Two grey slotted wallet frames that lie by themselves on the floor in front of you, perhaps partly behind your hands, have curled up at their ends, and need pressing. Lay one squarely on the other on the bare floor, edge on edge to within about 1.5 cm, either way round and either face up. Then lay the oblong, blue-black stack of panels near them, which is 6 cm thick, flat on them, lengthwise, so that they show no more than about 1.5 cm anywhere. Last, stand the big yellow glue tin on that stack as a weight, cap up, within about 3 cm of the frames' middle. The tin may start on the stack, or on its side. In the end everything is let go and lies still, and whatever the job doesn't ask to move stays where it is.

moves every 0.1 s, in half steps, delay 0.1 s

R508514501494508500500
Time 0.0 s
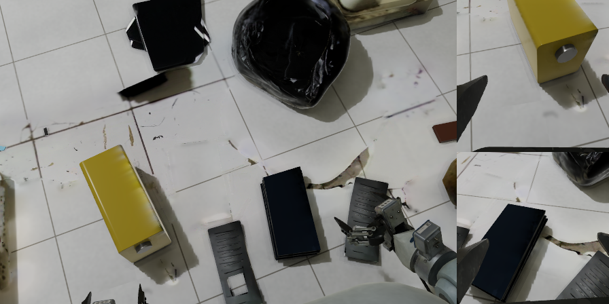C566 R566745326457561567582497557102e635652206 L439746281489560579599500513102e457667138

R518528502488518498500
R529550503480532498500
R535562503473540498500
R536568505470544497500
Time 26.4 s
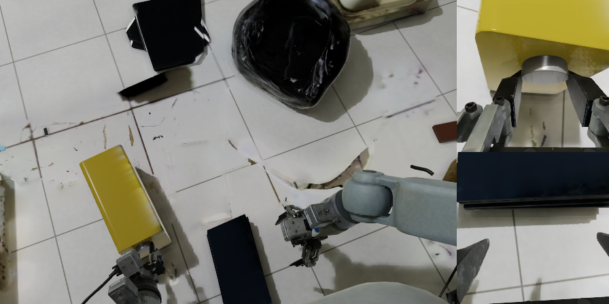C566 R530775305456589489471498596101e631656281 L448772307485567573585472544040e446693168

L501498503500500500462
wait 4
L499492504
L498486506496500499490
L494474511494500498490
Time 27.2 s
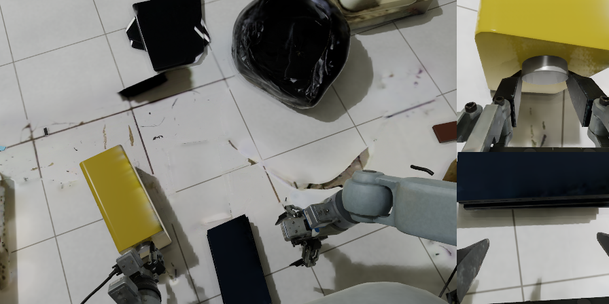C566 R530775305456589489471498596101e631656281 L448772307485568572586472544040e446693169

L492462518493500496490
L487446527493498496490
L484434537493498496490
L483432541493496496490e473514544
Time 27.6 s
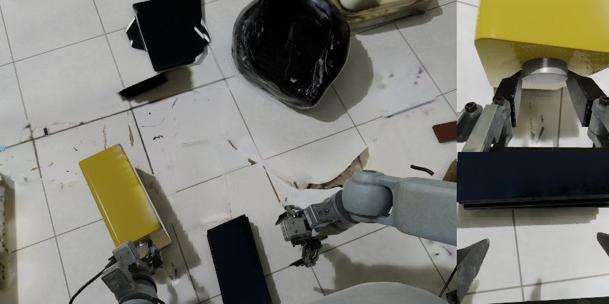C566 R530775305456589489471498596101e631656281 L447768308488576564585474546040e445695172

L480430544494496494490e462514553
L477432547491500495490
L476434549492500493490
L475436551494496494490e478516571
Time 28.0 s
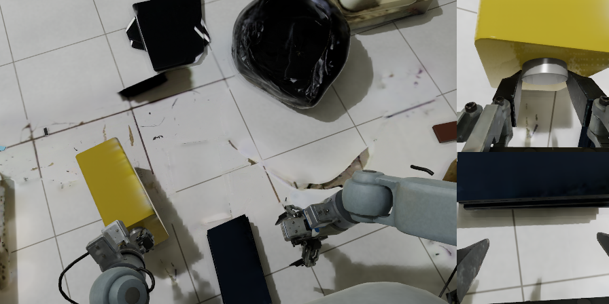C566 R530775305456589489471498596101e631656281 L445759313492583555583475549040e440697182

L475440551494496494490e449504576
L473442552493498496490
L471446552491498495490
L472450550493498496490e437486581
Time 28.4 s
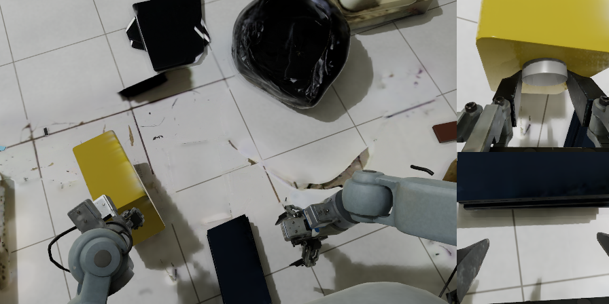C566 R530775305456589489471498596101e631656281 L441751320496588547581475553040e434699196

L471452552496498499490e447482574
L474456550497496501490
L474458550497496501490
L475462551498496499490e459476563
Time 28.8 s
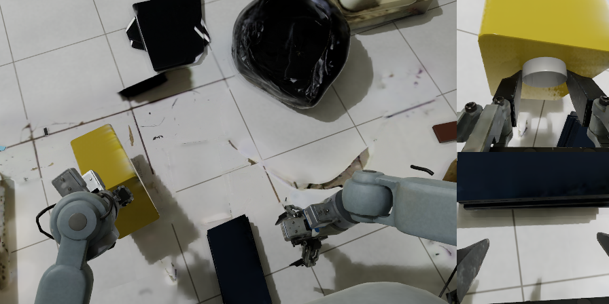C566 R530775305456589489471498596101e631656281 L436744328497591542580477556040e425696211

L473462552500494500490e447468561
L469464551499496504490
L472468550497496501490
L474472550497496501490e467468557
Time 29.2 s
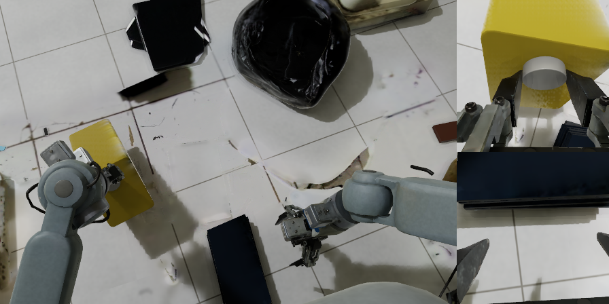C566 R530775305456589489471498596101e631656281 L432738337496592539578479558040e418692223

L472474550499496502490e457458556
L467476550501496504490
L470480549501494504490
L472484550500494506490e477464547
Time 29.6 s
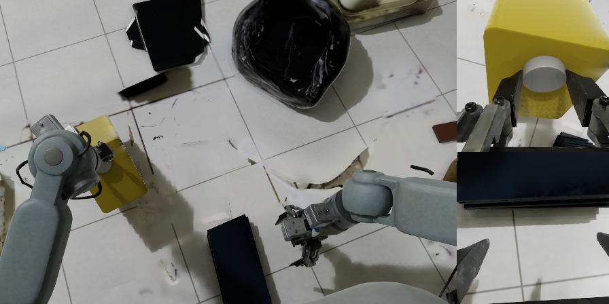C566 R530775305456589489471498596101e631656281 L427733347493592538577481561040e413686233

L472488548502494507490e469458545
L470492547502496507490
L473496546500496506490
L473500546500496506490e486464544
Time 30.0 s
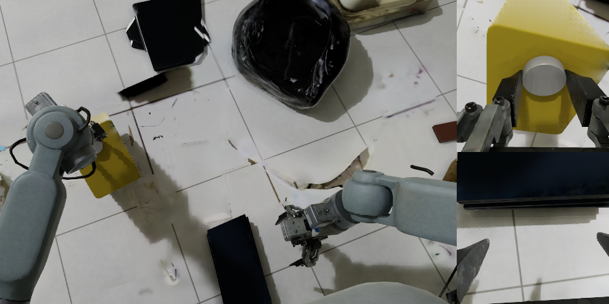C566 R530775305456589489471498596101e631656281 L421730357488591539576483563040e410680242

L473502544500496506490e480458542
L474506542498498508490
L474508542498498508490
L476510543498496506490e497464541
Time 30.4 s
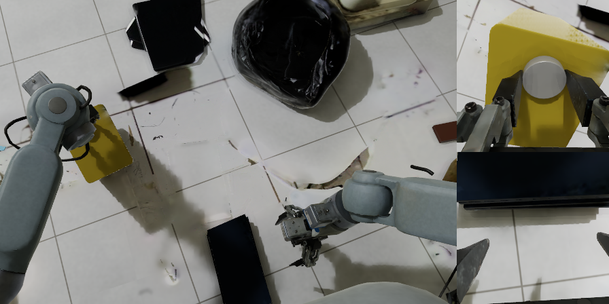C566 R530775305456589489471498596101e631656281 L416728367482590540575487564040e409673251

L476512543498496506490e493458542
L474514542498498506490
L477516541498498506490
L477518541498498506490
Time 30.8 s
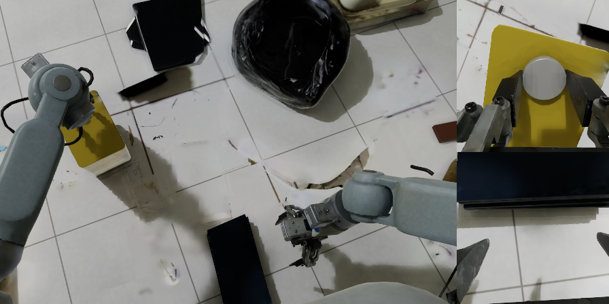C566 R530775305456589489471498596101e631656281 L410729377477589540575490566040e410666259

L477520541498498508490e514468542
L475522538498498508490e516464543
L475522538498498508490
L476524536498498506490
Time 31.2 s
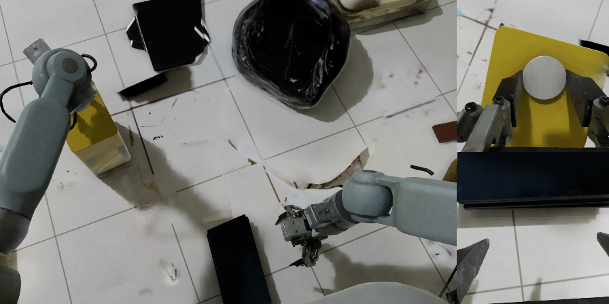C566 R530775305456589489471498596101e631656281 L405731386472587540575494566040e414661268

L474526536498498506490
L476524530496498505490
L476522524496498505490e532470537
L479518514498496506490e523474528
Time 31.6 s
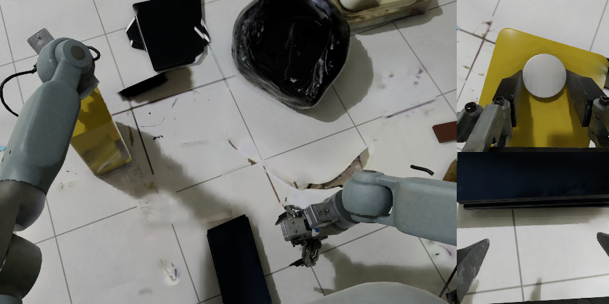C566 R530775305456589489471498596101e631656281 L402734395469587540575496566040e421656276

L479514508498496506490
L485512500497498503529
L489512494497498501530
L492510493498498499526
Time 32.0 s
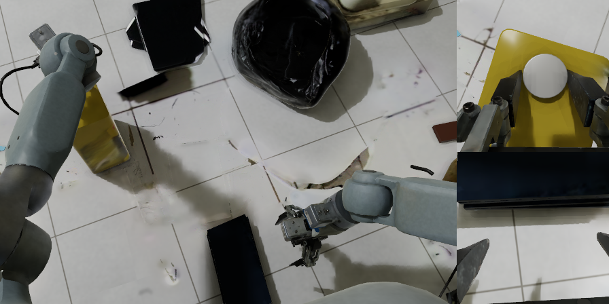C566 R530775305456589489471498596101e631656281 L400735397466586539574499567051e424653280

L501506496500500500509
L503506497
L501506496
L499504497
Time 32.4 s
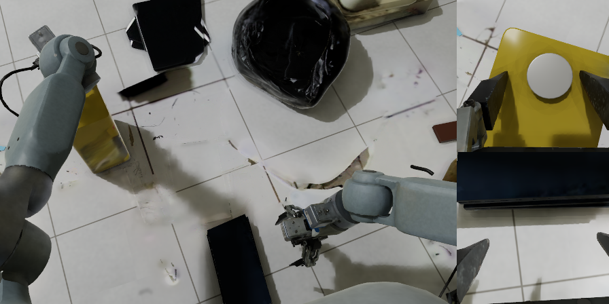C566 R530775305456589489471498596101e631655281 L400735397466586539574499567068e424653279

L499504497
L499504497
L499504497
L499504497
L499504497
L499504497
L499504497
L499504497
L499504497
R515486505 L501500498500510500500
R531474510 L503496499502522501500
R554450521 L504494501504530501500
R567434526 L509492505503536503500
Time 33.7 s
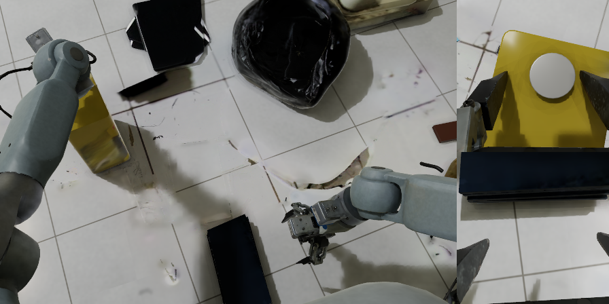C566 R535772306456589488471498596101e634651280 L399735397470585543580498559068e419653276

R578430531 L513494506503538503500
R573430527 L513494506506536502500e455472482
R554446521 L509498505504528501500e466468489
R537464516 L504500501501522504500
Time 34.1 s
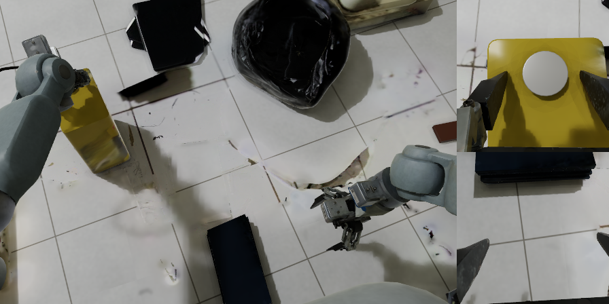C566 R550759311456589489472498596101e641637276 L401735398481584551593498538068e411651271

R513482504 L504500501501512503460
R501492503 L503500499500504500460
R494496498 L506502500500502500460
R494498498 L505504497497502501461
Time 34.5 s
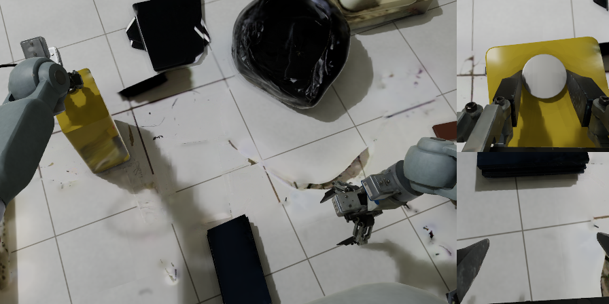C566 R554755313456589489472498596101e642633275 L401735398484583554595498531040e408649271

R496498499 L503504497497500501462
R496498499 L503504497498500499462
R496498499 L506500494502502501490
L508498488
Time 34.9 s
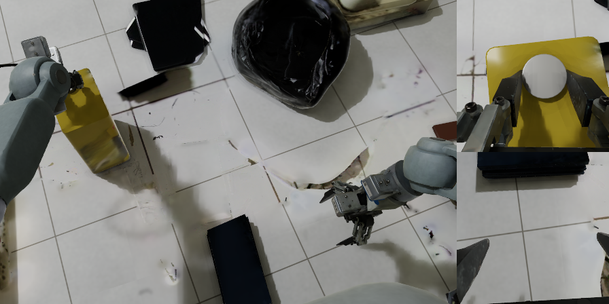C566 R554755313456589489471498596101e642633275 L401735398483583554595499531040e408649270

L512492481505500504490
L515488478509500505490e467488473
L524482476511502506490e462484469
L526478477511504506490
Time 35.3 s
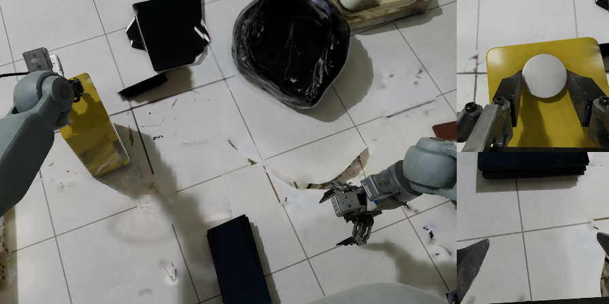C566 R554755313456589489471498596101e642633275 L402734394480580557595500532040e403649265

L530478478513504506490
L530478478515504507490
L530478478513504506490
L529480476513504504490
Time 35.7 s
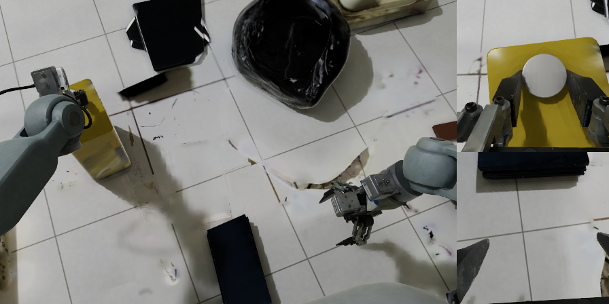C566 R554755313456589489471498596101e642633275 L405732388477574563595502532040e397649258

L529482476513504506490
L531482476513502506490
L528480477513502506490
L526478479511504504490
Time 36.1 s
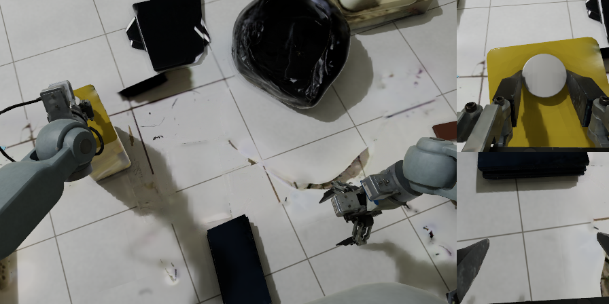C566 R554755313456589489471498596101e642633275 L408730382474567569595504532040e393650252

L520470490508504502490
L515462499
L512452508
L505444516506500500490
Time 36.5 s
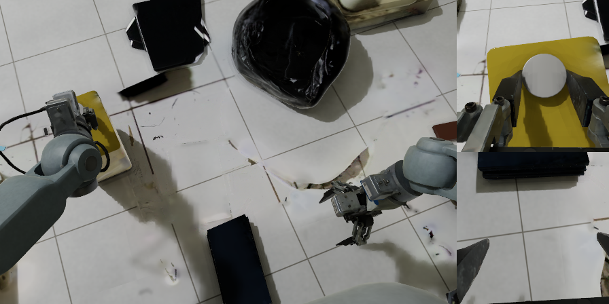C566 R554755313456589489471498596101e642633275 L411729377474566571595505531040e391650248

L503440522508500501490
L500436527510500501490
L499438531513500500490
L499442531513500500490
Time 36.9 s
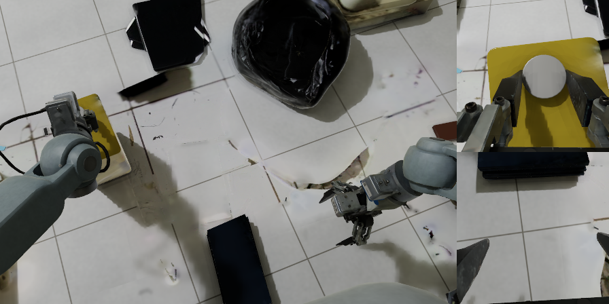C566 R554755313456589489471498596101e642633275 L411728375474567569595506530040e391649248

L500446532511500499490
L502446532511500499490
L502446532511500499490
L500444534513498500490
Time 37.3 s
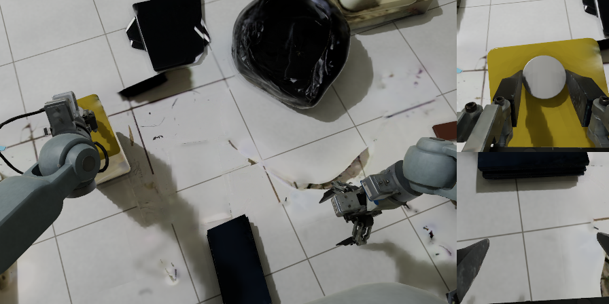C566 R554755313456589489471498596101e642633275 L411727375474567569595505530040e390649247

L500454527510500501490
L501476515
L501496503
hold
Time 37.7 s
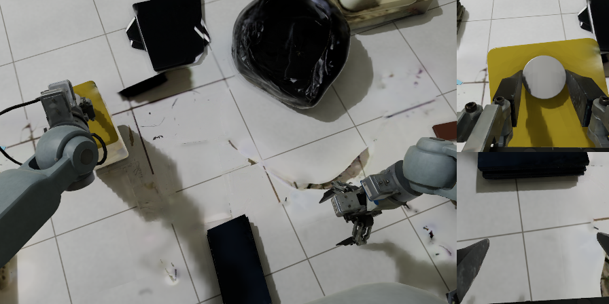C566 R554755313456589489471498596101e642633275 L411720379474564573595504531040e390648248

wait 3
L506500494500502500490
L512498487500506500490
L516496482500510500490
L517498480500512500490
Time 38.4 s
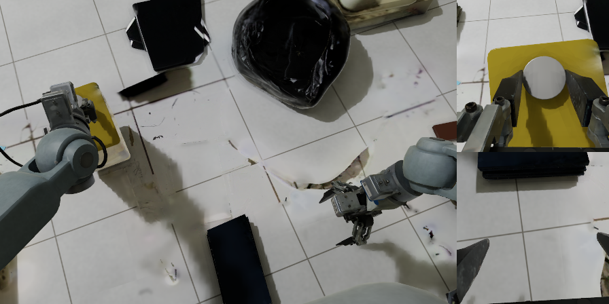C566 R554755313456589489471498596101e642633275 L413720378476564573596504528040e389647247

L520498477500512500490
L522496476500512500490
L525496474500514500490
L525496474500514500490
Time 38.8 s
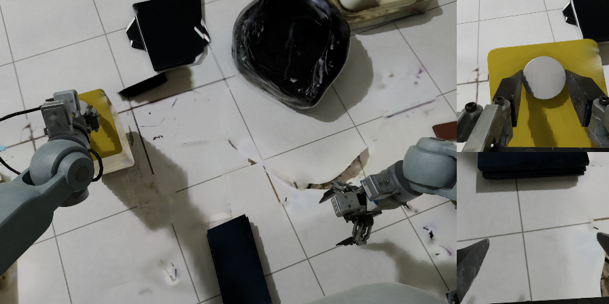C566 R554755313456589489471498596101e642633275 L417719373483563575598503520040e386646242

L525496474500514500490
L525494474500514500490
L525494474500514500490
L524492476500514500490
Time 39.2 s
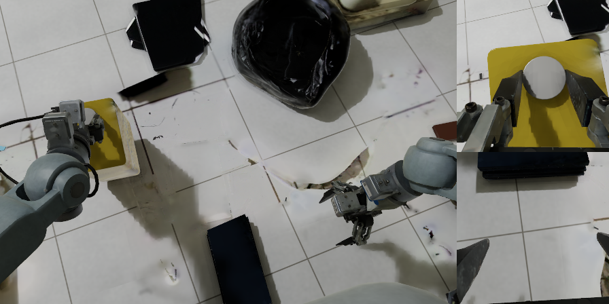C566 R554755313456589489471498596101e642633275 L422719368490564576599504510040e384644237

L524490478500514500490e491500474
L524488478500514500490e491500474
L522490478501512498490
L524490476501514498490
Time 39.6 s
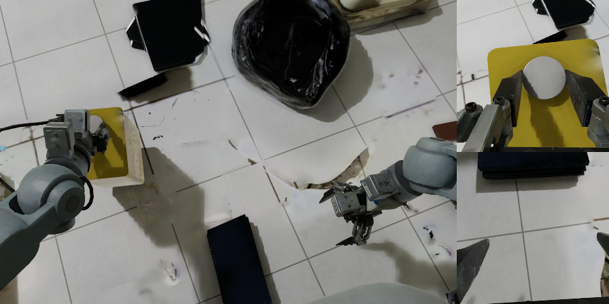C566 R554755313456589489471498596101e642633275 L427718363498564577600504499040e382643233

L526492477502514501490
L525494474500514500490
L525494474501514498490
L527492475501512498490
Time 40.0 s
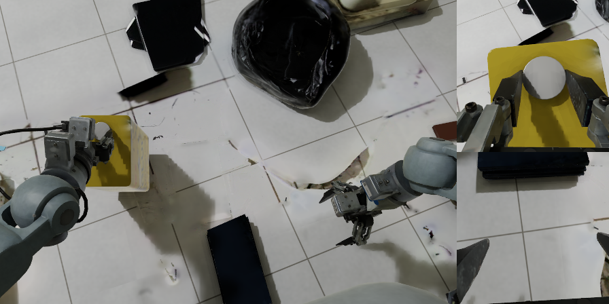C566 R554755313456589489471498596101e642633275 L432716358506564577599504489040e380641228

L526490477500512500490
L528490477500514500490
L526490477501514498490
L525492474501514498490
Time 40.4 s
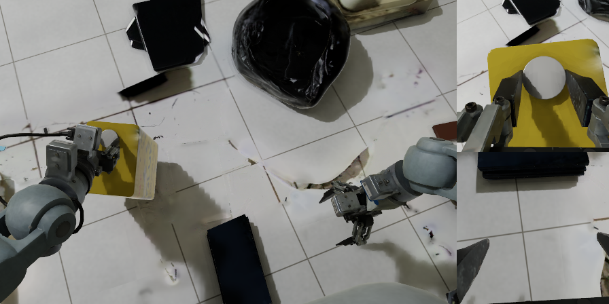C566 R554755313456589489471498596101e642633275 L437715353513564576598504479040e379639225

L525492474501514498490
L525492474501512498490
L527492475501512498490e498500480
L529492476500514500490
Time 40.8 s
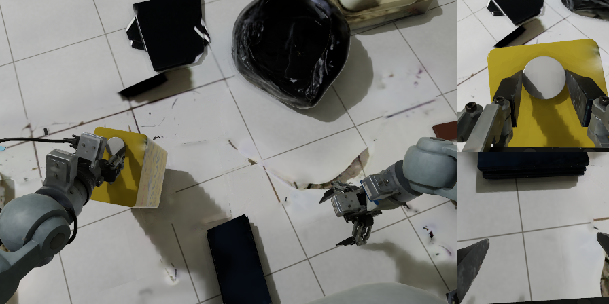C566 R554755313456589489471498596101e642633275 L442714348521564574595504470040e378637221

L529492476499514497490
L528490477501512496490
L526490477501512498490
L527490475501514498490
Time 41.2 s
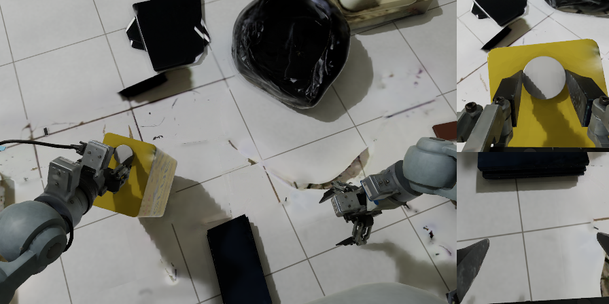C566 R554755313456589489471498596101e642633275 L447713343528564572592504460040e377636218

L529492474499514497490
L529492474499512497490
L529492474501514498490
L529492474501514498490
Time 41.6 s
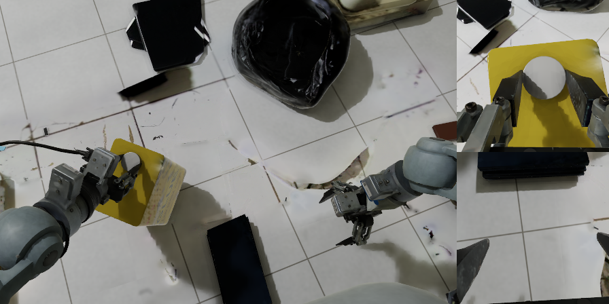C566 R554755313456589489471498596101e642633275 L451712338535564568587505451040e377634216

L529492474499512496490
L531492474499512496490
L531492474501514496490
L531490474501514496490
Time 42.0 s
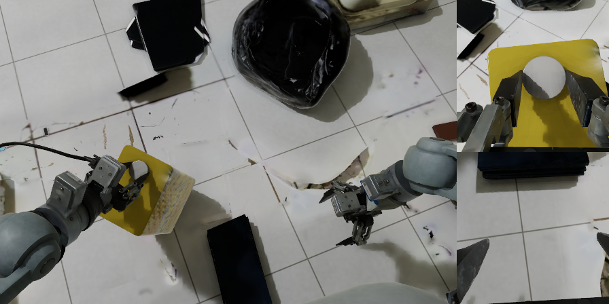C566 R554755313456589489471498596101e642633275 L456711333541564565582505443040e376633214

L529490474499512497490
L531492474499514497490
L532494472499514496490
L532494472499512496490
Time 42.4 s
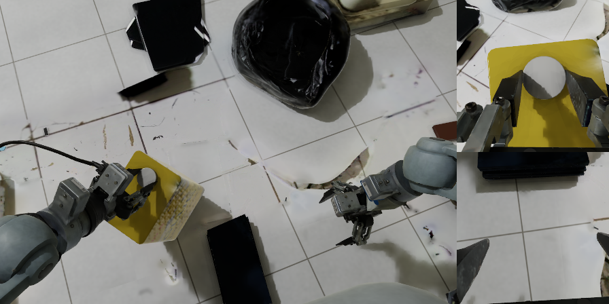C566 R554755313456589489471498596101e642633275 L461710328547564560576505435040e376632212

L534494473499514496490
L536494474499514496490
L534496473499514496490
L534496473499514497490e501510496
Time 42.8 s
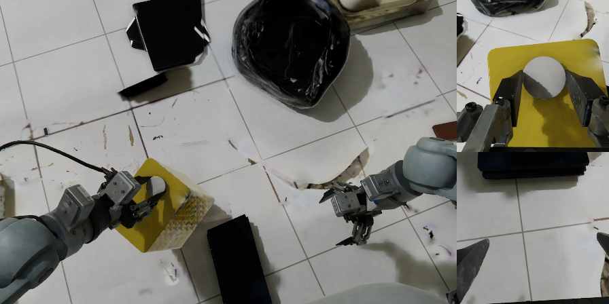C566 R554755313456589489471498596101e642633275 L466709323553564555569505428040e376631212

L534496473497512495490e501510496
L536496474497512495490
L538496472499514496490
L540496473499516496490
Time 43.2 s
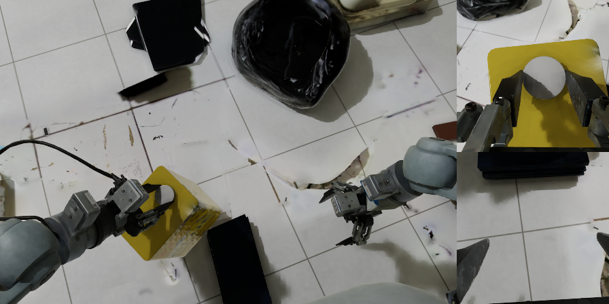C566 R554755313456589489471498596101e642633275 L471709319558565550562505421040e376632211

L541496471497516495490
L541496471497514495490
L539496470497514495490
L539496470497514495490
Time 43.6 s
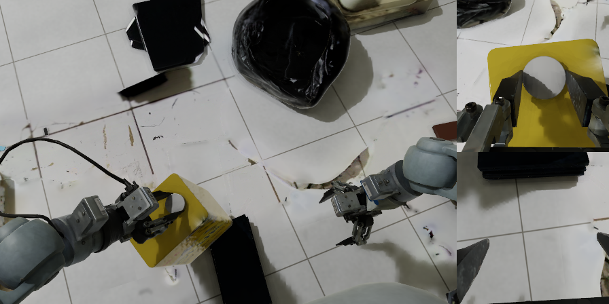C566 R554755313456589489471498596101e642633275 L476709314563565543553506415040e376632213

L541496469497514495490
L541496469497514495490
L541496469498516493490
L539496468497516495490
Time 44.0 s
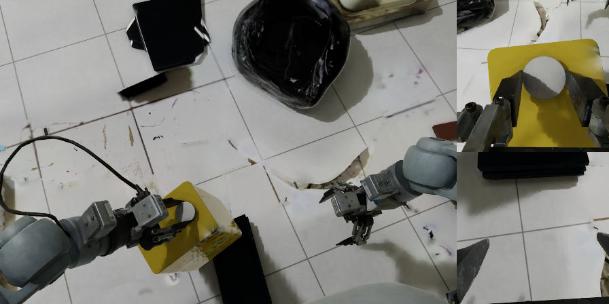C566 R554755313456589489471498596101e642633275 L482709310567565537544506410040e376633214

L537498470497514495490
L535498469497514495490
L539498468495514494490
L542498467495514494490e505518512
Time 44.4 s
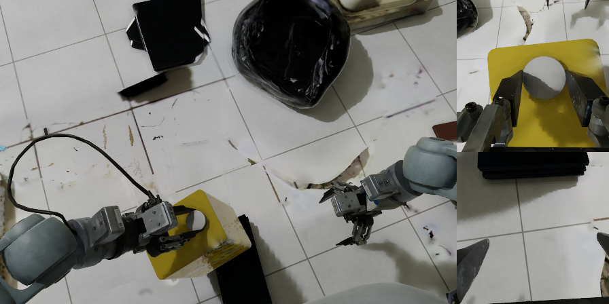C566 R554755313456589489471498596101e642633275 L487709305570565530534506406040e377633217

L537498468497514497490e505518510
L537496468497514497490
L539496468495514494490
L540498467496514492490
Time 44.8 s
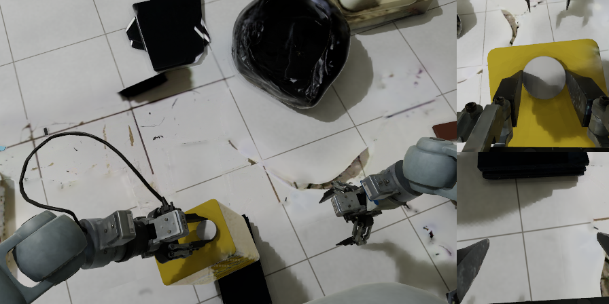C566 R554755313456589489471498596101e642633275 L492709301572565522525506403040e377636219

L531504474495510494490
L518510483495504496490
L511508487
L511504487495500496490
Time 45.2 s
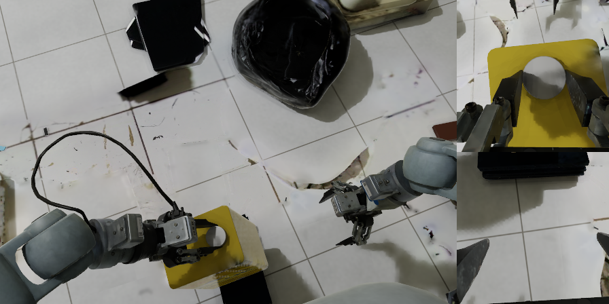C566 R554755313456589489471498596101e642633275 L496710298574565518519506402040e378637222

L512500487495500494490
L512500487495500494490
L512500487495500494490
L511500487495500496490
